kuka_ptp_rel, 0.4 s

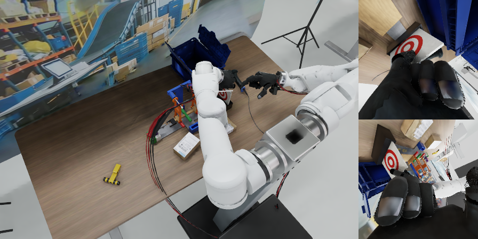R joints -79 -2 31 -96 -16 -48 -44, 307 -267 216, -23 93 -29, -96 -26 -8, 73, tips -44 -98 194, -37 -194 194, -19 -128 102, 4 -122 105, 16 -120 95. L joints 22 -117 -1 -8 94 -47 40, 451 -245 128, 3 -2 -100, 0 -100 2, 3, tips -7 125 188, -13 145 190, -21 118 118, -1 114 120, 10 115 110. Camera -109 453 1187, 43 -31 -85, -58 -81 0

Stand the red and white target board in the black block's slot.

R: GRIP(72.4)
L: PTP_REL {A1 1.14, A2 -0.11, A3 0.40, A4 0.37, A5 0.29, A6 1.34, A7 -0.12}
L: GRIP(0.0)
